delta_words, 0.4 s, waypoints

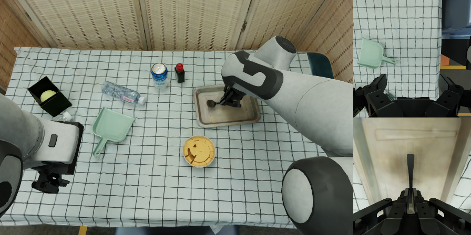R 178 810 415, -34 94 -4, 11 0 -99, 6. L -258 543 119, 1 100 2, -6 2 -100, 85. Camera 858, -1 92 39, 100 1 0

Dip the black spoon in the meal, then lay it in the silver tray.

R left 1 down 16 away 2 cw 1 close 5 L right 0
